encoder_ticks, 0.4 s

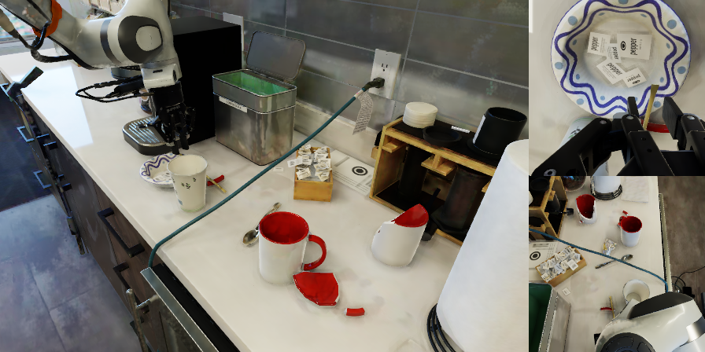R joints 21 19 -1 -109 -14 126 103, 588 179 88, 3 -18 -98, 97 26 -2, 31. Camera 246 -576 533, 53 64 -55, 78 -63 1
2287,2259,2040,810,1888,3482,3219,31

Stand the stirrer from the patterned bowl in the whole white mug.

2279,2271,2045,816,1887,3502,3220,30
